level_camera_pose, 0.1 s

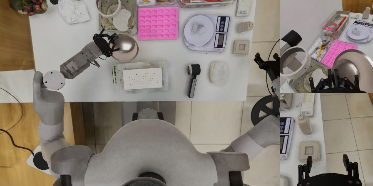R 517 751 23, 2 71 71, 100 0 -3, 70. L -126 622 88, 67 46 58, 58 17 -80, 7. Camera 863, -5 98 -19, 100 5 0
R629688256502571571600500497070 L468656272567546558558517420007

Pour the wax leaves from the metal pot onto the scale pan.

R629688256502571571600500497071 L449659266562548562573495432000
